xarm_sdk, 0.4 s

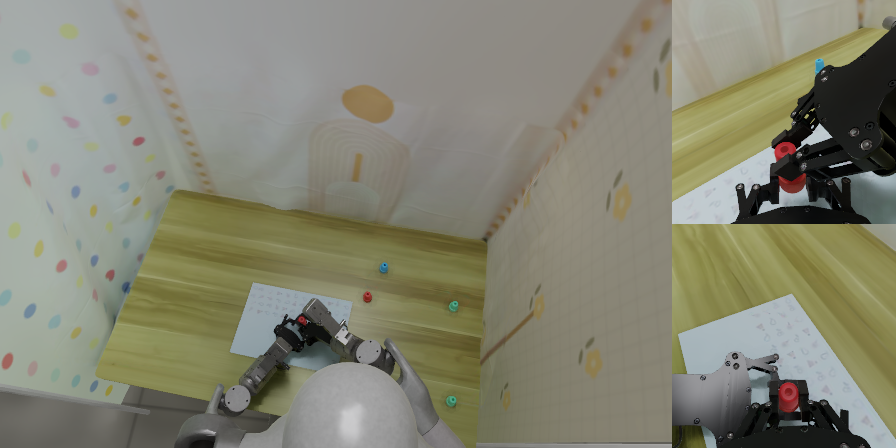R 324 124 90, 41 72 -57, 87 -50 -1, 18. L 325 130 55, 84 -48 -25, -53 -83 -16, 23. Camera 46 33 1300, 42 3 -91, 10 -99 2
right.set_servo_cartesian([323.6, 123.8, 90.4, -179.5, -55.3, 59.8])
right.set_gripper_position(211)
left.set_servo_cartesian([324.6, 130.3, 55.2, -147.0, -72.9, -64.0])
left.set_gripper_position(283)

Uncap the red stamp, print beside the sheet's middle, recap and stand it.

right.set_servo_cartesian([323.4, 124.2, 90.2, -179.5, -55.3, 59.8])
right.set_gripper_position(0)
left.set_servo_cartesian([324.5, 129.7, 66.6, -178.4, -75.4, -34.0])
left.set_gripper_position(0)
